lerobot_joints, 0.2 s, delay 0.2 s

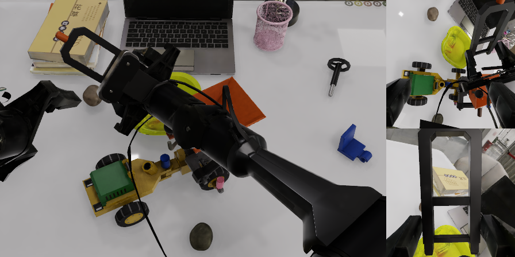R joints 37 111 -88 34 -3 -64, 462 71 217, 73 58 -35, 67 -54 51, 65. L joints -20 75 -72 -4 50 -60, 322 163 271, 64 -28 -71, 39 -68 62, 88. Camera 6 -37 726, 56 -1 -83, -1 -100 0
{"right_j1.pos": 36.7, "right_j2.pos": 110.8, "right_j3.pos": -87.6, "right_j4.pos": 33.6, "right_j5.pos": -3.4, "right_j6.pos": -63.6, "right_grip.pos": 73, "left_j1.pos": -20.0, "left_j2.pos": 75.3, "left_j3.pos": -71.8, "left_j4.pos": -3.9, "left_j5.pos": 50.0, "left_j6.pos": -59.5, "left_grip.pos": 99}

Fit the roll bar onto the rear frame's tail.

{"right_j1.pos": 46.0, "right_j2.pos": 107.0, "right_j3.pos": -77.7, "right_j4.pos": 44.0, "right_j5.pos": -23.0, "right_j6.pos": -75.0, "right_grip.pos": 27, "left_j1.pos": -20.4, "left_j2.pos": 73.2, "left_j3.pos": -71.5, "left_j4.pos": -1.5, "left_j5.pos": 45.4, "left_j6.pos": -69.5, "left_grip.pos": 99}
